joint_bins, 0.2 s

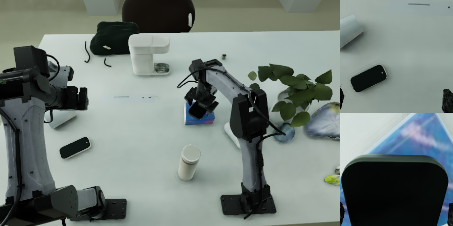R joints 19 128 112 -75 0 57, 406 -135 66, -2 -1 -100, -62 -79 2, 94. L joints 12 76 99 -84 5 9, 273 327 307, 48 1 -88, 2 -100 0, 94. Camera -118 35 826, 55 -3 -83, -4 -100 2

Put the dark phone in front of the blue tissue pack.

128 125 123 132 127 128 146 128 128 128 128 128 128 255
